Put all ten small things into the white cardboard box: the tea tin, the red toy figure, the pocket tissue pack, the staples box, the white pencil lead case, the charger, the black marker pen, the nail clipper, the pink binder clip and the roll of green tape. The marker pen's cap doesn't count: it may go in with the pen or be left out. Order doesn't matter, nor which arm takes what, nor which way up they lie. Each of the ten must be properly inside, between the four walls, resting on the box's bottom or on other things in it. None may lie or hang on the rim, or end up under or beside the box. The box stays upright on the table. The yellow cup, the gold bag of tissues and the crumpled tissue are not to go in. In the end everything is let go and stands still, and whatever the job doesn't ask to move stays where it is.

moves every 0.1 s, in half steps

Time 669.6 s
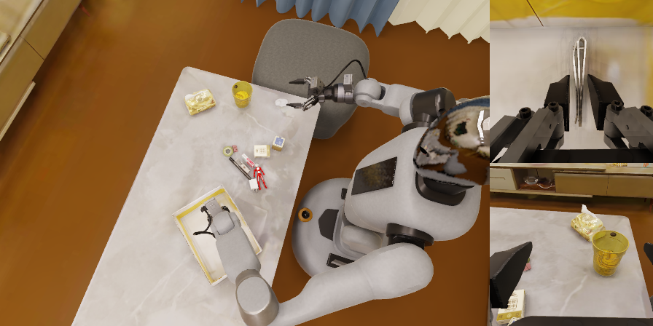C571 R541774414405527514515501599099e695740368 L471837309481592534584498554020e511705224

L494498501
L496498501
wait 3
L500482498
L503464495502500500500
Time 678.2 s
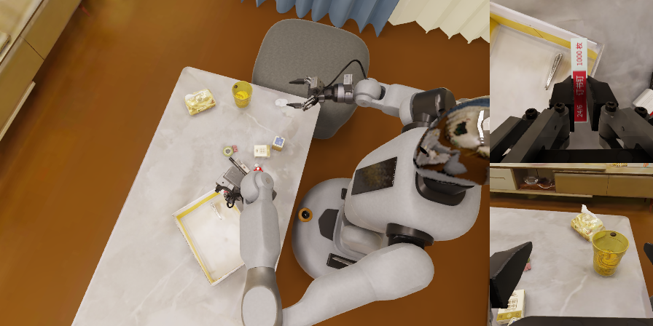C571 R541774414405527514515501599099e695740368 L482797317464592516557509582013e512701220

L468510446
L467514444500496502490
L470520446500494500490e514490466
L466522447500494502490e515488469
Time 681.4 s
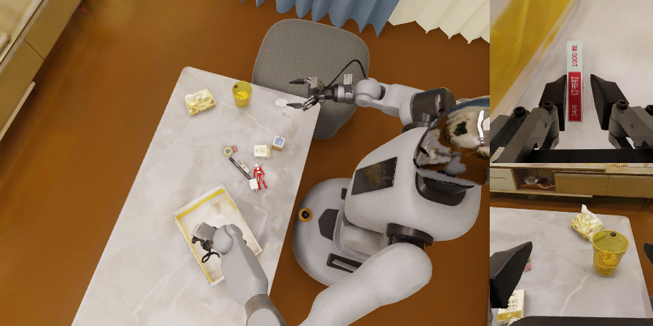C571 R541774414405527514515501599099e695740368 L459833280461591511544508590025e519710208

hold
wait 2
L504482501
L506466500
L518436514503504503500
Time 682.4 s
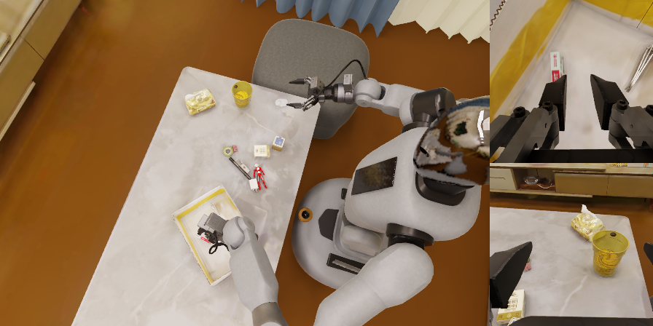C571 R541774414405527514515501599099e695740368 L466813287457589514548510587025e521702203

L538454552500508502500
L536462553500508502500
L537466557502508500500
L535470557500508500500
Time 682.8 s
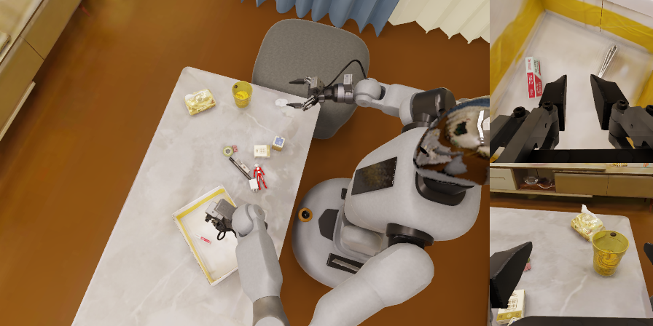C571 R541774414405527514515501599099e695740368 L473806297457589516552510585025e519700206

L533472558500508500500
L536478559500508500508
L534482560500506500508
L534488562500506498510
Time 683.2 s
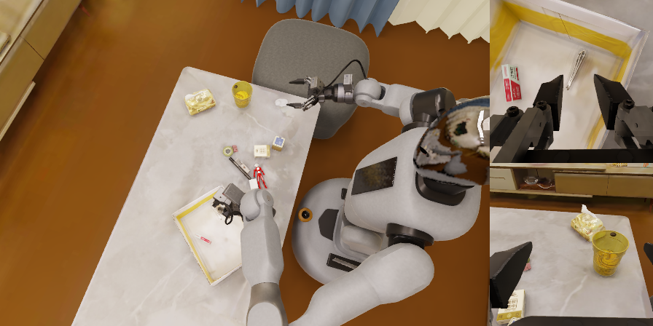C571 R541774414405527514515501599099e695740368 L480802309458589517556510582033e515700214

L534490562499506496506
L532496560499506496508
L529500559500506498506
L529510557499506496508e486520549
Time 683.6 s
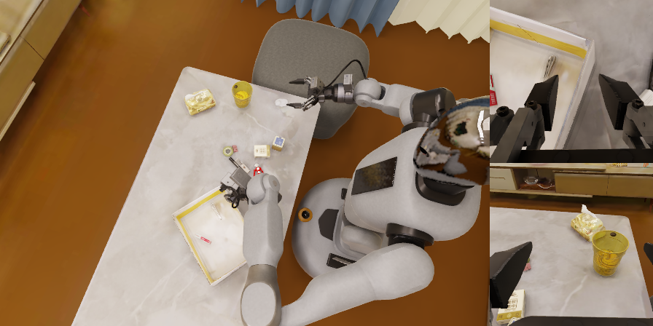C571 R541774414405527514515501599099e695740368 L486801322461590519560510579042e511701224

L531514558499506494506
L528518555499504494508
L526520555499504494506
L525526551496504493500
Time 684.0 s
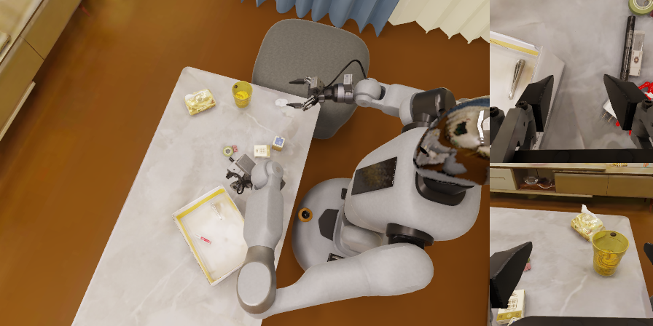C571 R541774414405527514515501599099e695740368 L493804334465592520564508577051e509705236

L523530552496506493500
L521536550498506492500
L521540548498504492500
L518544545498504490500
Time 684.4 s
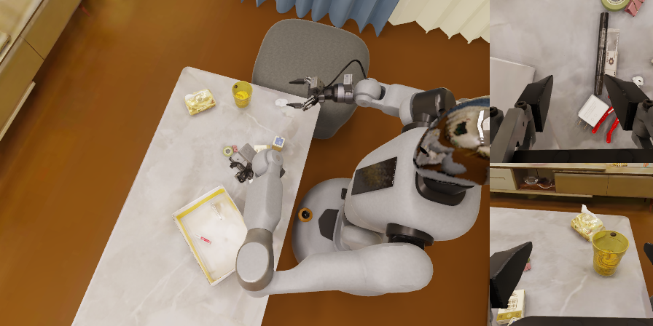C571 R541774414405527514515501599099e695740368 L497810344470593520567506574051e508709246

L518546545498506490500
L503530522497502495500
L502530516497502495500
L503534520498502492500
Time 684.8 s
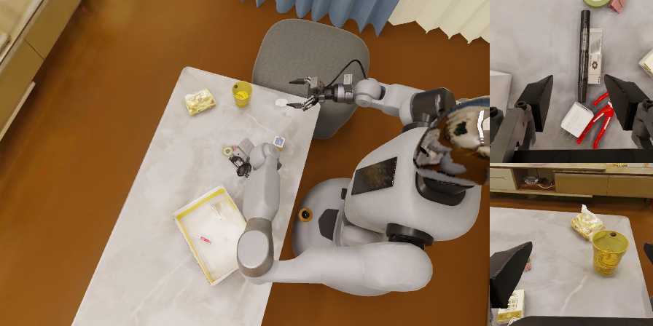C571 R541774414405527514515501599099e695740368 L500817351476595519570503571051e508713253

L507538521498502492500
L500522508
L497520503e500494516
L499522504500502498500e500494516
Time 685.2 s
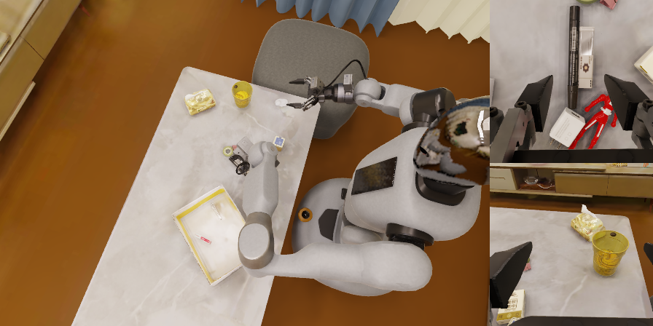C571 R541774414405527514515501599099e695740368 L501823354480596519571501570051e509715258

L497520505
L493516504
L499518502499500496500
L500518502
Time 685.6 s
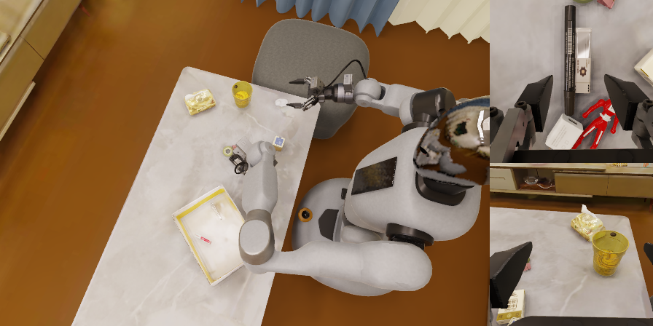C571 R541774414405527514515501599099e695740368 L501826356481596519571500570051e510715260

L496516501
L500514502
L502510500e501494510
L500506500e498492509
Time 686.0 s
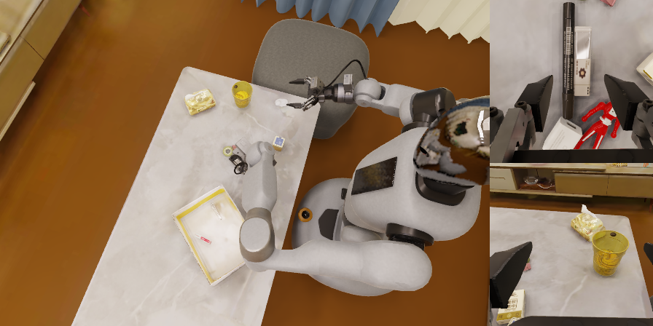C571 R541774414405527514515501599099e695740368 L501828356482596519571500570051e510716262

hold
L496498499
hold
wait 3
L496514501
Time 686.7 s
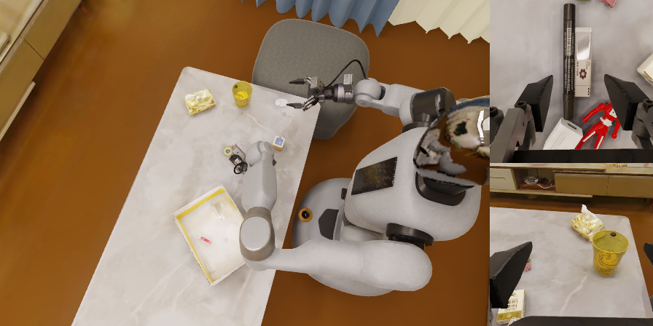C571 R541774414405527514515501599099e695740368 L501828356482596519571500570051e510715262

L493530504
L497526503498502499500
L499524502
L495522505
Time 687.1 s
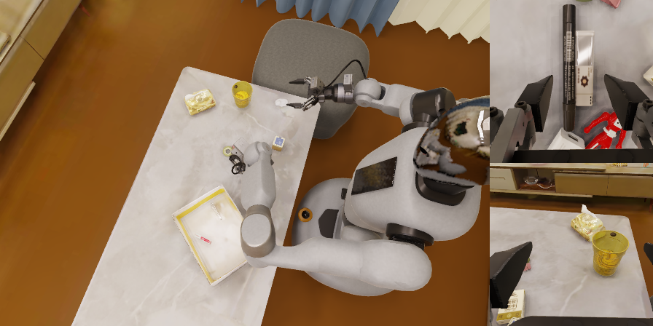C571 R541774414405527514515501599099e695740368 L499832357482597519572500569051e511717264

L498526500
L498522500
L499518502
L499516502
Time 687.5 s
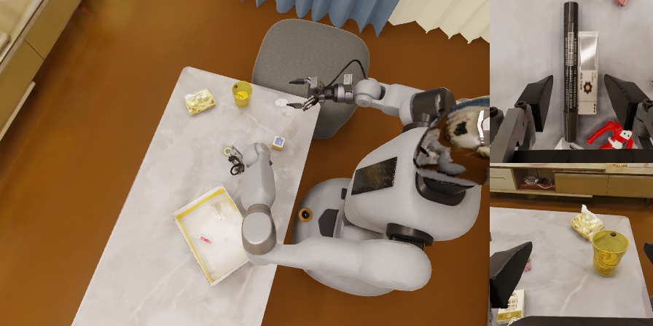C571 R541774414405527514515501599099e695740368 L498836358482597519572500569051e512720266

L500516502
L500518502
L500514502
L502506500500500500460
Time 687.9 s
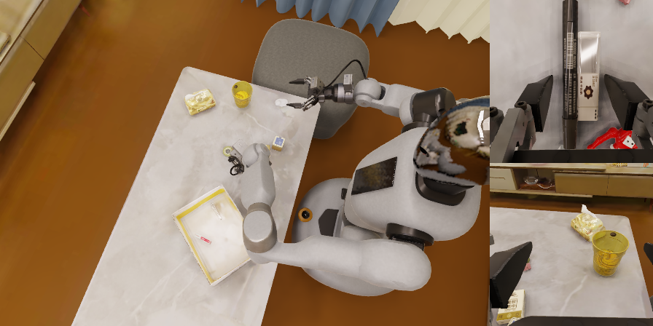C571 R541774414405527514515501599099e695740368 L498838358482597518572500569046e512721267

L502502500500500500460
L502502500500500500460
L502502500500500500469
L502502500500500500469
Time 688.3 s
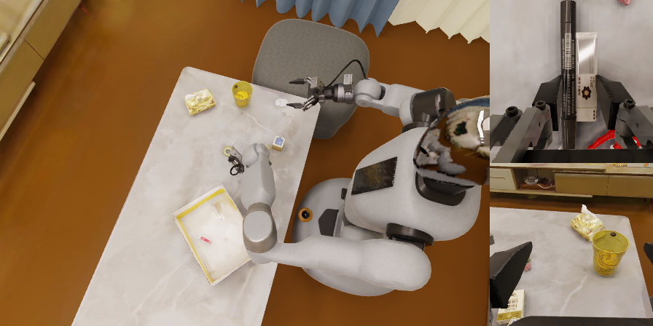C571 R541774414405527514515501599099e695740368 L498838358482597519572500570032e512720266

L502502500500500500469
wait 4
L503484497
L503464495502502501490
L497426488511510503490
L495398481520516505490
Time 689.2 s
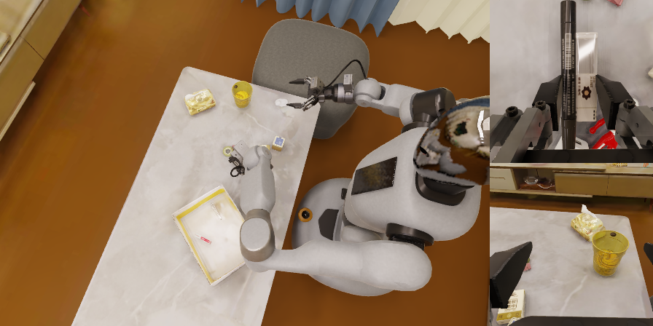C571 R541774414405527514515501599099e695740368 L498830355482595524574498567032e510716259

L496390462522520507490
L504394451520522505490
L501414446514518505490
L499432449512516505490
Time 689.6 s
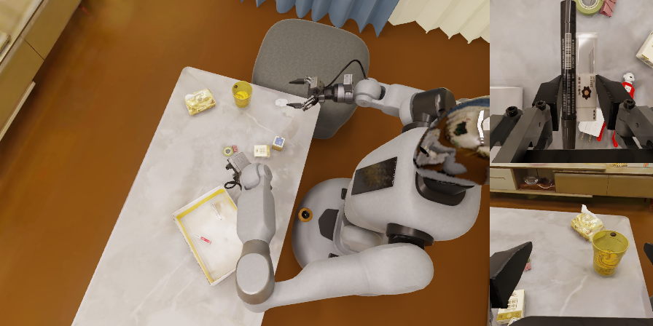C571 R541774414405527514515501599099e695740368 L496813346481591536581494558032e508704239

L500446451509514504490
L495452448507512502490e512444435
L491456447505512503490e516442440
L485458442503512505490
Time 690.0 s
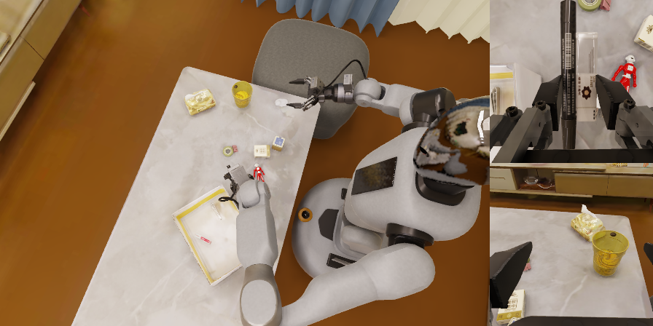C571 R541774414405527514515501599099e695740368 L495803333483588544587493549032e511694222

L487464439503512505490
L487468439503512503490
L486474437500512502490e528456448
L484478436501510504490e529454453
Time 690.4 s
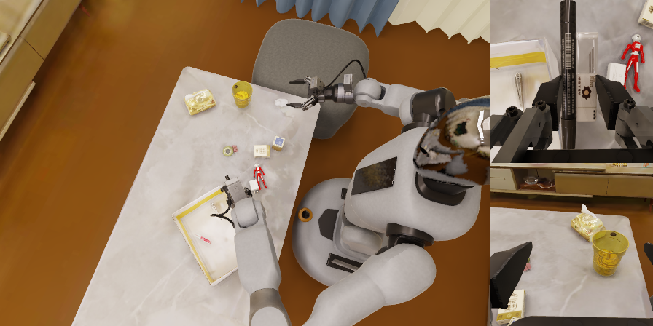C571 R541774414405527514515501599099e695740368 L493798322486588546591493541032e516688211

L481484435501510504490
L483490432499510502490
L481498433499510502490
L479502433499510502490
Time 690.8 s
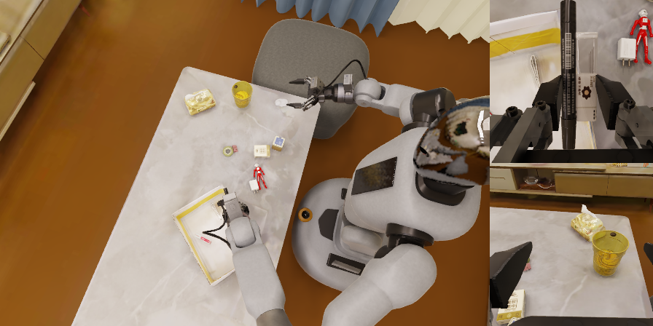C571 R541774414405527514515501599099e695740368 L491797306489587547594495532032e523683200

L477514434497510503490e521482476
L476518436497510503490e515484484
L480528437494510501490
L478534437492508502490
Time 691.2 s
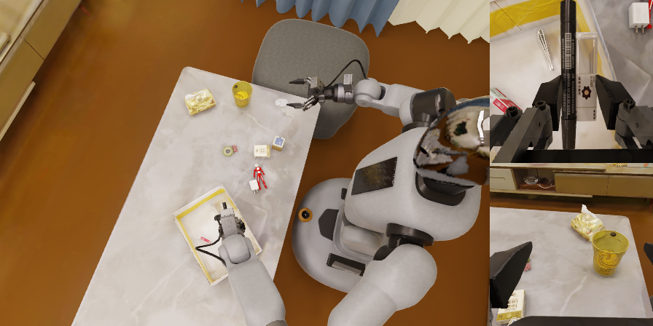C571 R541774414405527514515501599099e695740368 L488803294492589545597497524032e526681196

L480540445492510502490
L483546449492510500490
L488554453491510498490
L490558459492510500490
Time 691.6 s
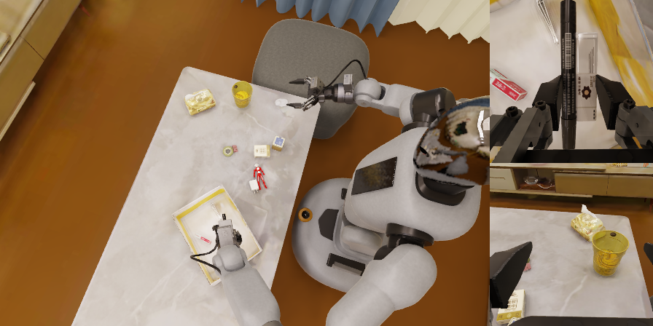C571 R541774414405527514515501599099e695740368 L487813284496591541599497516032e525683198

L491562463489510499490
L494564467487510497490
L490558476487510499490e480528526
L491550480489508499490e483530521
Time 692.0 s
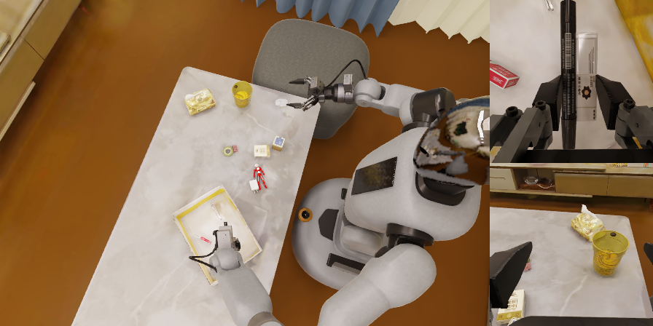C571 R541774414405527514515501599099e695740368 L487825278501594533600496509032e521688203

L493540487492506500490
L491520496
L492516500
L491520498498502500490
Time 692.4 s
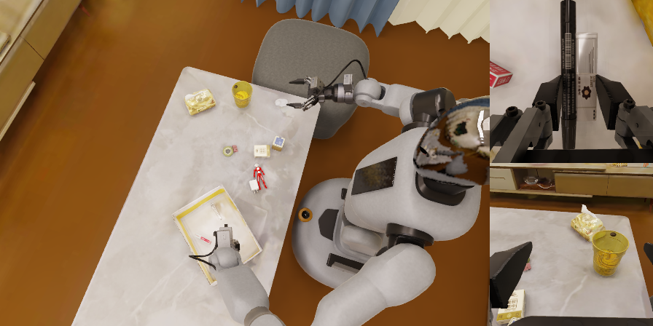C571 R541774414405527514515501599099e695740368 L487831277502595531600496507032e519691206

L494520500
L494516500496502499490
L494514500
L492512500
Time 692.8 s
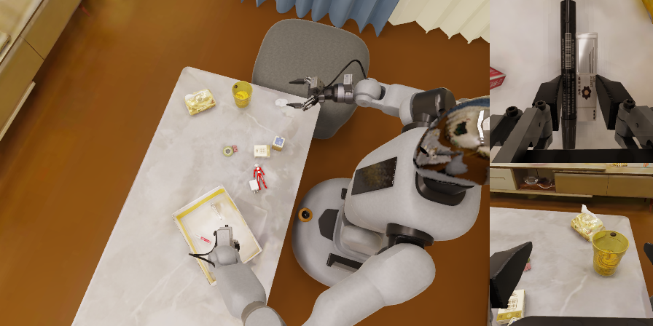C571 R541774414405527514515501599099e695740368 L487835277503596529600495505032e517693209

L493512498498500500490
L494510501
L494506501498502500514
L492502502500500500513
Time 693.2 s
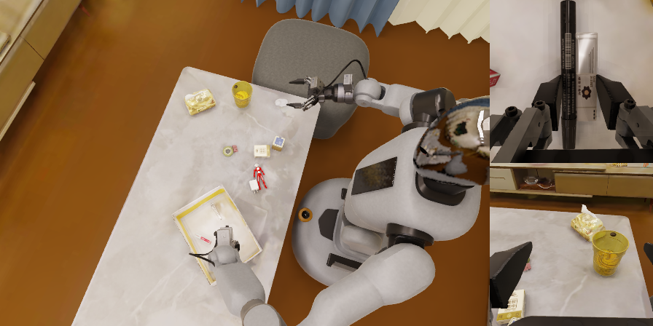C571 R541774414405527514515501599099e695740368 L487837276504596528600495505037e516694210

L492498502500500502511
L494498501
L494498501
L496498501
L496498501
L496498501
L496498501
L496498501
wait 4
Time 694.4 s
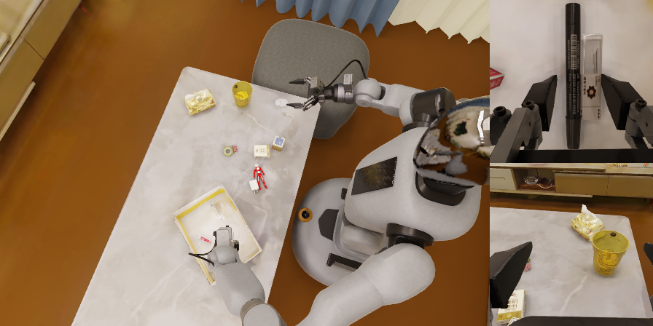C571 R541774414405527514515501599099e695740368 L486837277503596528600496505044e516694210

L500482500
L500464498502500500500
L504430501513498501500
L509410504521494503500
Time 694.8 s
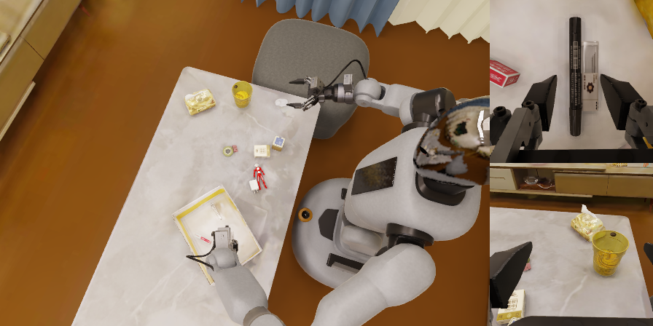C571 R541774414405527514515501599099e695740368 L485826277501594533600497506044e520689204

L514398523523494502500
L523396544523496502500e555482432
L527412557519496501500e543494450
L532434560515496500500
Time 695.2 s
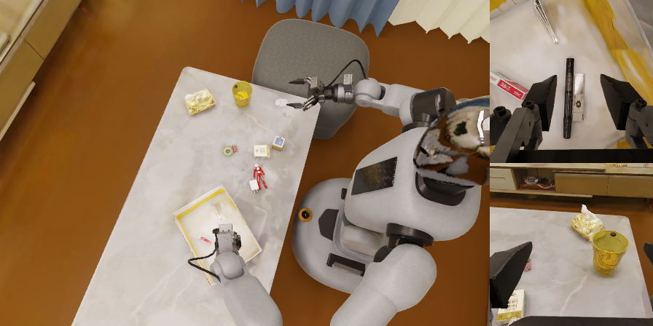C571 R541774414405527514515501599099e695740368 L487809283497589545599498510044e529685192

L533452564512496499500
L532464560510496499500
L534478560506498500500
L539484564506498500500
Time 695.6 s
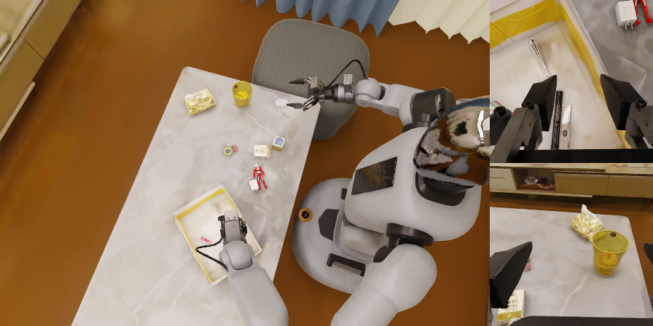C571 R541774414405527514515501599099e695740368 L492801297494585552599499514044e529685193

L543496565506498499506
L547504562503498497506
L544510561503498497507e477524524
L544512561e476528527
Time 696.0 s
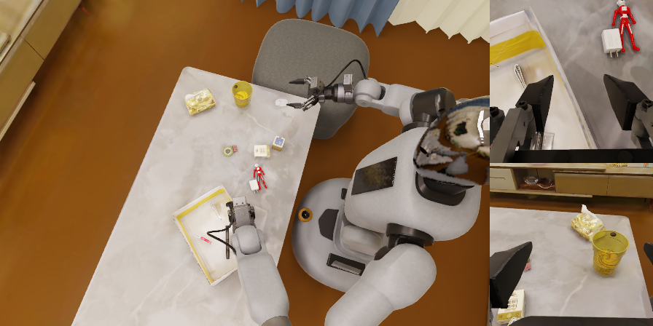C571 R541774414405527514515501599099e695740368 L498801310492584554599499516051e525688198

L543520557501498498500
L544520559500496498500
L545526557498496499505
L543528557498498499505
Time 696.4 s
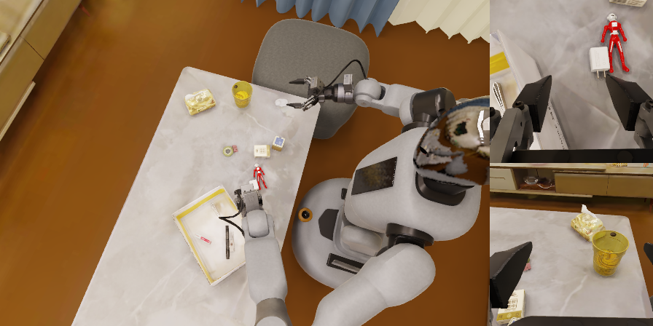C571 R541774414405527514515501599099e695740368 L505805322490584553598499519055e518693207

L542532553
L538534552497498497500
L533538549493496498500
L533538549493496498500
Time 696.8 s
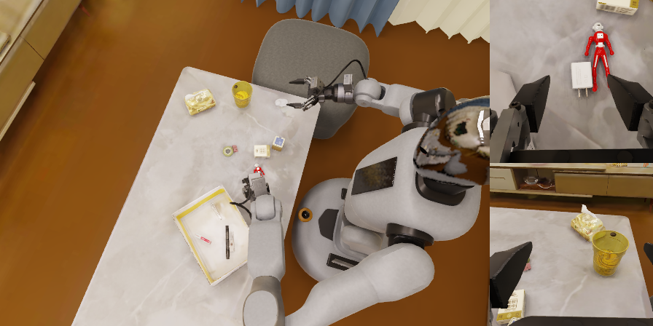C571 R541774414405527514515501599099e695740368 L512811333490586551598499521057e513699219

L531540548493496498500
L526544547491496498500e479526580
L517528527494498500500e485506555
L511528520494498500500
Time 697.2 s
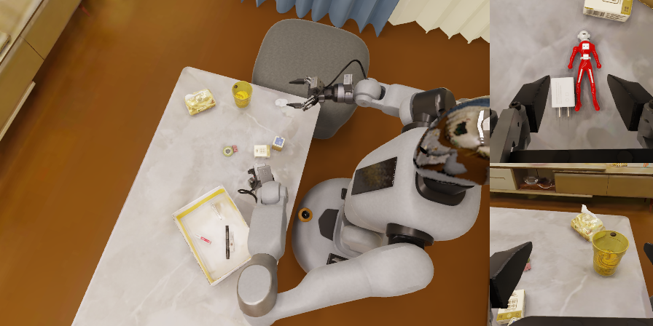C571 R541774414405527514515501599099e695740368 L516818341490588547597499523057e509704232

L509534520492496500500
L515532527494498500500
L507520513
L502518508e495494530
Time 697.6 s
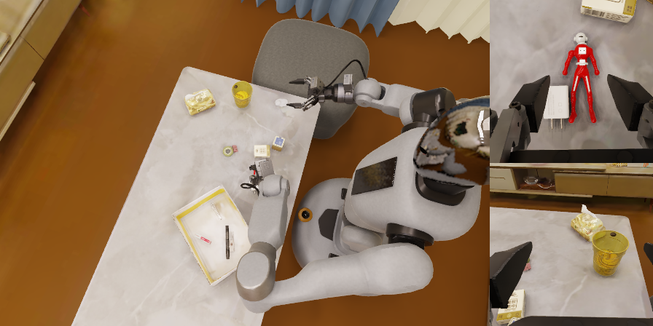C571 R541774414405527514515501599099e695740368 L518822345489589544597500525057e508707239

L504520509498498499500e494492534
L502520508
L498518507496498499500
L503518503
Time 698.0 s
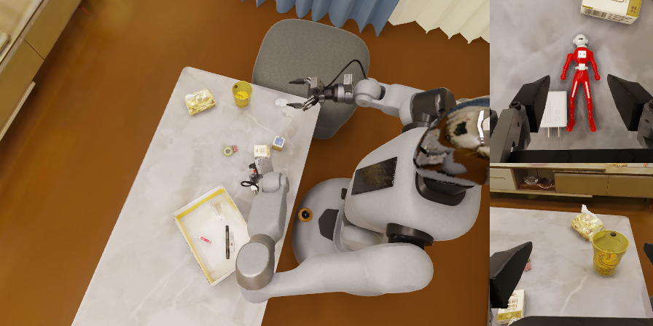C571 R541774414405527514515501599099e695740368 L518825347489590542597500525057e507707244

L505516505
L503516505
L503516505498500500500
L505510503e500500515
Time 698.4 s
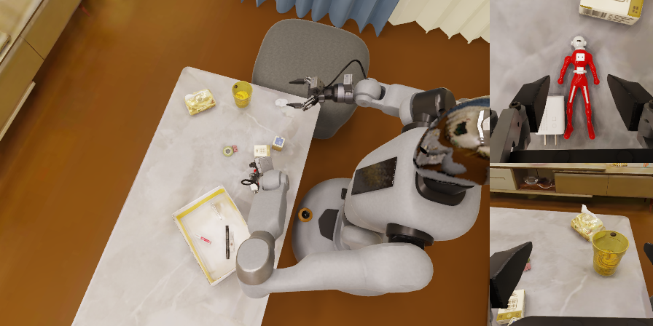C571 R541774414405527514515501599099e695740368 L518828349489590542597500525057e508708247

L504506499e499496511
L501504496
hold
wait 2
L499516504
